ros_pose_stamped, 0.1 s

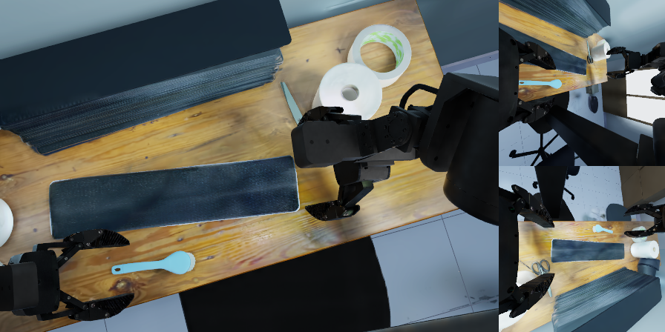R 261 -56 132, 7 47 -88, 99 -15 -1, 105. L 195 242 128, -12 -75 -65, -99 15 1, 70. Camera 178 52 875, 15 -4 -99, -28 -96 0
right_pose: {position: {x: 0.2609, y: -0.0558, z: 0.1316}, orientation: {x: -0.736, y: -0.632, z: -0.183, w: 0.161}}
right_gripper: {position: 0.1052}
left_pose: {position: {x: 0.1947, y: 0.2416, z: 0.1280}, orientation: {x: 0.594, y: -0.686, z: 0.271, w: 0.320}}
left_gripper: {position: 0.0699}

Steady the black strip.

right_pose: {position: {x: 0.2622, y: -0.0556, z: 0.1347}, orientation: {x: -0.735, y: -0.632, z: -0.187, w: 0.160}}
right_gripper: {position: 0.1048}
left_pose: {position: {x: 0.1952, y: 0.2484, z: 0.1421}, orientation: {x: 0.594, y: -0.687, z: 0.271, w: 0.320}}
left_gripper: {position: 0.0889}
